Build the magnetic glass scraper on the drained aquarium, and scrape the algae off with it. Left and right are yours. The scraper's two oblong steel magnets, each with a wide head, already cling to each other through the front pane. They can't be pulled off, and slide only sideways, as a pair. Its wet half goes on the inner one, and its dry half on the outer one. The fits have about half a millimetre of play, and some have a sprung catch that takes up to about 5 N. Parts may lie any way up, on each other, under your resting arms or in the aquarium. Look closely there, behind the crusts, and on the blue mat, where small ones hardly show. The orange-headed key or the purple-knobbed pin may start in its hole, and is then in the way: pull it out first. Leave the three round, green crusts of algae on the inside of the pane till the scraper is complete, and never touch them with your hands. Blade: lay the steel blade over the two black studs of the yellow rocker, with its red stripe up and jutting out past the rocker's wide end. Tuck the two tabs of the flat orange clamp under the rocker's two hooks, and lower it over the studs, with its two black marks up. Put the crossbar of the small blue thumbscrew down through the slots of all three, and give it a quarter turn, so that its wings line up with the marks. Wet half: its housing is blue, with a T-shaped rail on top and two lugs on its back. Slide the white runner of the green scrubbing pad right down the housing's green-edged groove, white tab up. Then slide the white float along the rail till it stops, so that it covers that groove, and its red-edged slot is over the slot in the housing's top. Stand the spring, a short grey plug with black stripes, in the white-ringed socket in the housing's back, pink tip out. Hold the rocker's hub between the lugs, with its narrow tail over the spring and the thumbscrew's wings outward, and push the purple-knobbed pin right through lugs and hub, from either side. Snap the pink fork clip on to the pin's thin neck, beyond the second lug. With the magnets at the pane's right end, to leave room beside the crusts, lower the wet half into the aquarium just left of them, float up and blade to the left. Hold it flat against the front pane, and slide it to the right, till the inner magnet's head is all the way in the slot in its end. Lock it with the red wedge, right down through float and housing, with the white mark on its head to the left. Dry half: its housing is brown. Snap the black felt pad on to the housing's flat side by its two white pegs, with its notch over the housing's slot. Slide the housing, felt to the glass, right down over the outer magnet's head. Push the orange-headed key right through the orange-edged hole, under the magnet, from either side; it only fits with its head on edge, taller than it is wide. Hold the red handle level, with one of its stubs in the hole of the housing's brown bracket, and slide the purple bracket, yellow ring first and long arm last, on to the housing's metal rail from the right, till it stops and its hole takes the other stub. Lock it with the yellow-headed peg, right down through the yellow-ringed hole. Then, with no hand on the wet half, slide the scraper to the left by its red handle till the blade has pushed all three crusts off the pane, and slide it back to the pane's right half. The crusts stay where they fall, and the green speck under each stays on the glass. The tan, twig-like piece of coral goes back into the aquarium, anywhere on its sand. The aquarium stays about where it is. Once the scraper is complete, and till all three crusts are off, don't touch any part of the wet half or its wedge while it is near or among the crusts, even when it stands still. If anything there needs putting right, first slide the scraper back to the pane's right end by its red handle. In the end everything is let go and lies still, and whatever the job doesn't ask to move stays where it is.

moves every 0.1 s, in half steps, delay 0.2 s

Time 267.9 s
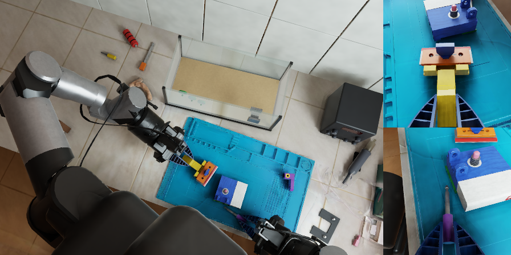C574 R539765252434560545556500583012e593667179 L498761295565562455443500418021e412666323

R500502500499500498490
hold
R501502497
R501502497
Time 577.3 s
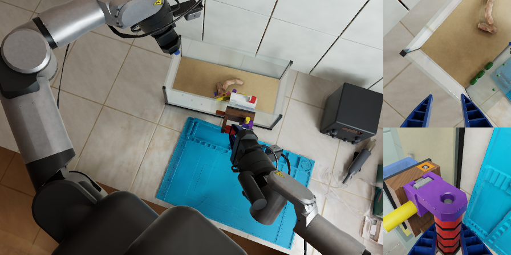C574 R533743318480565573482571432024e587672217 L487716370522597504551492414034e424642324

R524504493
R524504493
R526504493
R522504494
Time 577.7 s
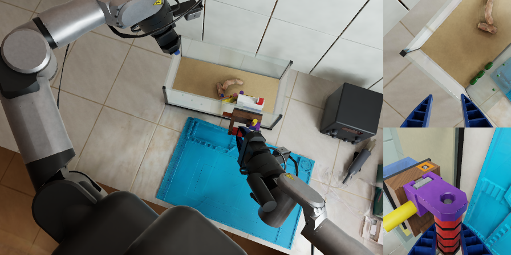C574 R537743316480565573482571432024e589671214 L487716370522597504551492414034e424642324

R520504495
R518504496
R520504495
R520504495
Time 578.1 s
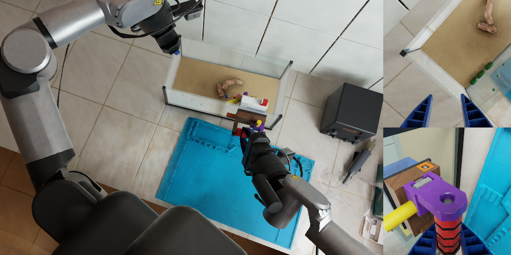C574 R539743316480565573482571432024e589669212 L487716370522597504551492414034e424642324

R518504496
R512504497
R510504496
R510504496
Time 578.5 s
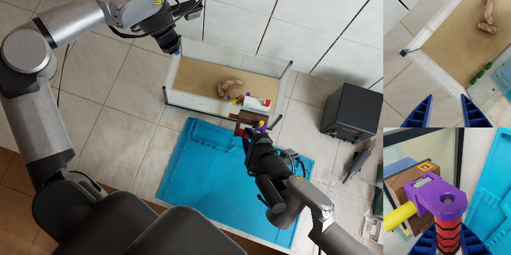C574 R541743316480565573482571432024e590669212 L487716370522597504551492414034e424642324

R510502496
R510502496
R508504498
R508504498
R508502498
R508502498497500499516
R508504498497500499516
R506502499500502500513
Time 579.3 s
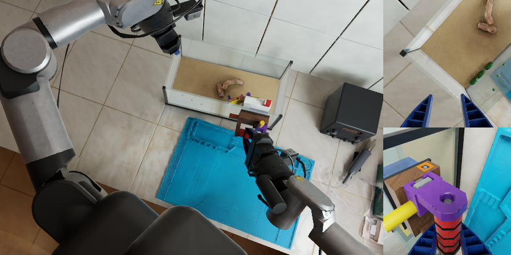C574 R541743315480565573482571432026e590668212 L487716370522597504551492414034e424642324

hold
hold
hold
hold
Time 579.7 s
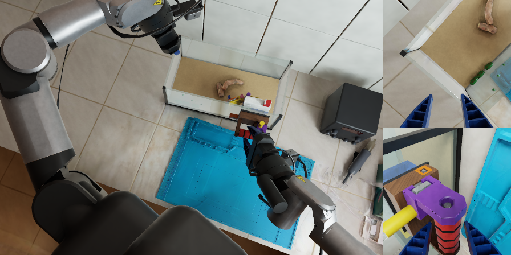C574 R542743315480566573481571432039e590667211 L487716370522597504551492414034e424642324

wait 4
R499486487e505488490
R494458459e513470468
R490452452e515464463
R493472476e506480480
R497492495
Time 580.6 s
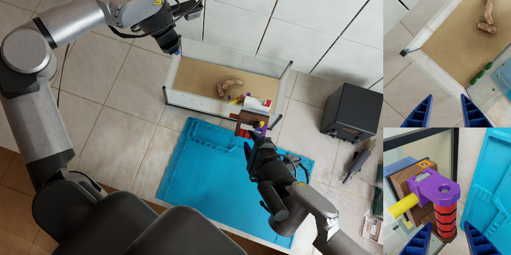C574 R541737309481566573481570432039e591665208 L487716370522597504551492414034e424642324

hold
hold
hold
hold
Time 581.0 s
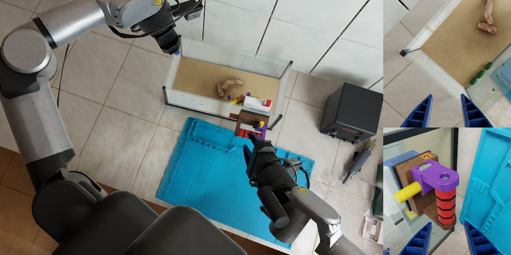C574 R541737308481566573481570432039e592663206 L487716370522597504551492414034e424642324

hold
hold
hold
hold
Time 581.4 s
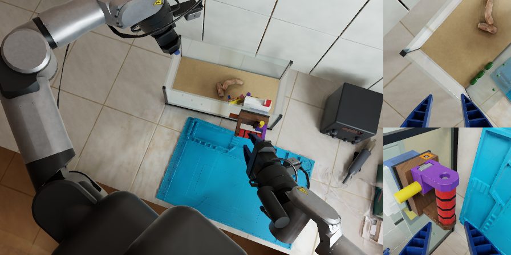C574 R541737308480566573481571432039e592663206 L487716370522597504551492414034e424642324

hold
hold
hold
hold
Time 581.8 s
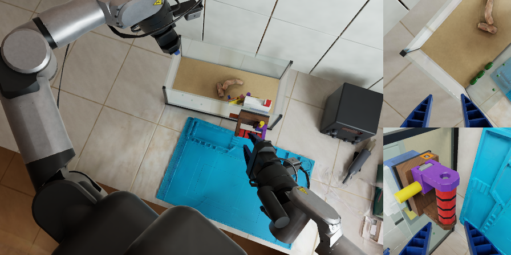C574 R541736308480566573481571432039e592663206 L487716370522597504551492414034e424642324

hold
hold
hold
hold
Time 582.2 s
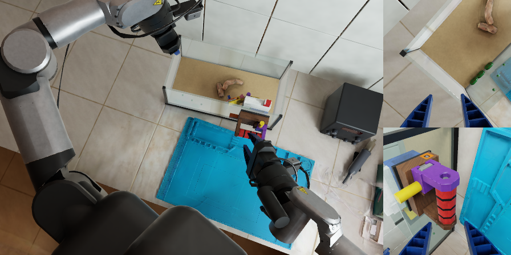C574 R541736308480566573481571432039e592663206 L487716370522597504551492414034e424642324

done
